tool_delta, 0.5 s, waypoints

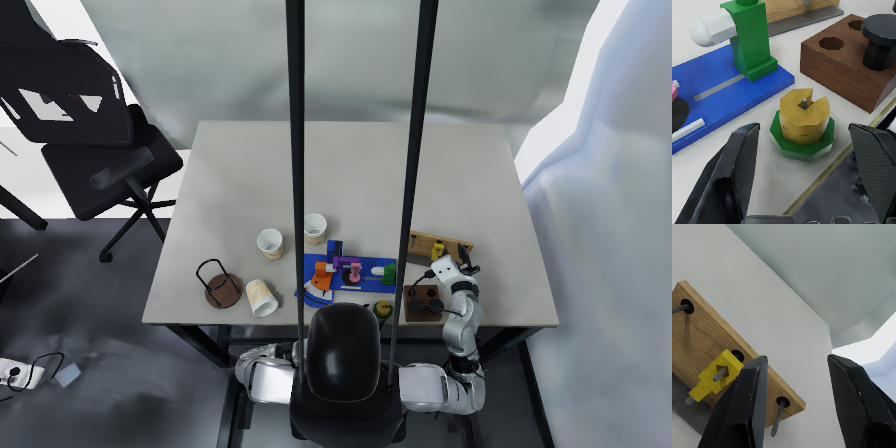R 277 867 439, 1 18 98, 72 -69 12, 31. L 87 1006 323, 65 37 67, 71 1 -70, 52. Camera 1061, -1 86 51, 100 2 0

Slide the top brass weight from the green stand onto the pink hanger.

R500500500500500500501 L497501542501499498501
